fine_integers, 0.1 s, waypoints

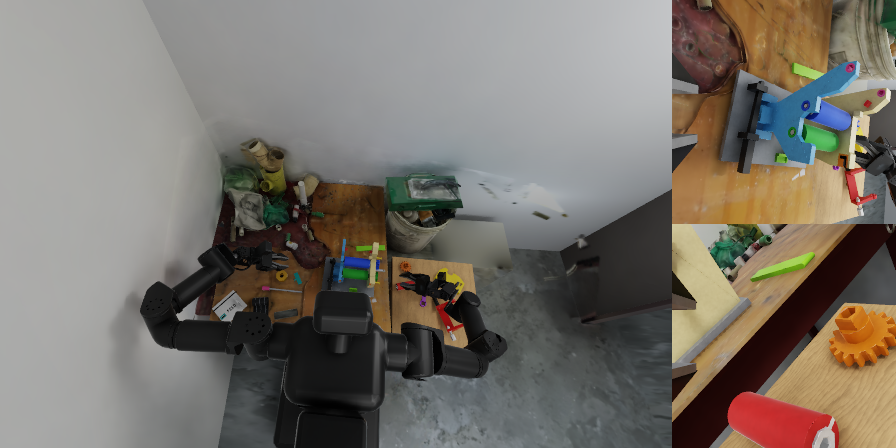R 360 -290 80, 31 79 -53, -71 -18 -68, 39. L 339 251 221, 15 -76 -63, -98 -20 0, 30. Camera -85 14 1424, 47 2 -88, 9 -100 2
36011,-28971,7984,-18642,10376,1511,3884,33890,25103,22105,18786,-15372,8962,2964

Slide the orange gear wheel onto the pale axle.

38735,-30448,7470,-18860,12020,1983,3768,33865,25130,22067,18746,-15465,8967,2962
